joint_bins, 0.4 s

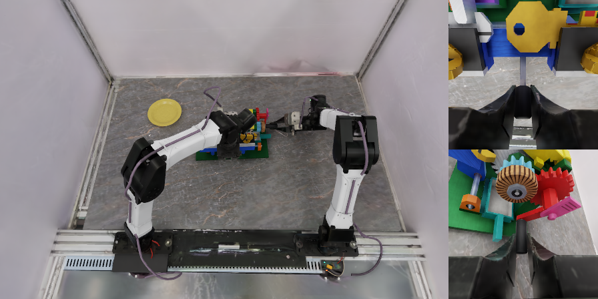R joints -1 125 78 -26 -77 -103, 436 -153 65, 8 97 -22, 87 4 49, 15. L joints -48 112 93 -58 -15 -49, 285 20 98, 33 2 -94, 5 -100 0, 19. Camera -160 0 962, 48 4 -88, 2 -100 -3

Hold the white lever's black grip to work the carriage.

128 128 128 127 128 127 0 128 127 127 129 128 130 0
